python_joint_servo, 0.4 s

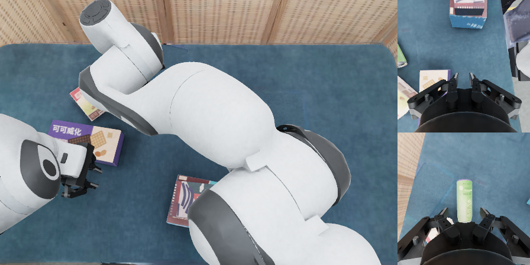R joints 32 49 11 -74 -19 118 69, 586 197 95, 6 -14 -99, -91 -42 0, 84. L joints 17 -17 -3 -168 -26 144 84, 303 293 105, -1 -26 -97, -100 5 0, 30. Camera 177 0 861, 35 4 -94, 11 -99 0
right.servo_j([0.560, 0.849, 0.191, -1.290, -0.328, 2.066, 1.207])
right.gripper.move(0.084)
left.servo_j([0.295, -0.297, -0.059, -2.939, -0.460, 2.516, 1.466])
left.gripper.move(0.030)

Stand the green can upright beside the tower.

right.servo_j([0.564, 0.877, 0.188, -1.296, -0.336, 2.098, 1.218])
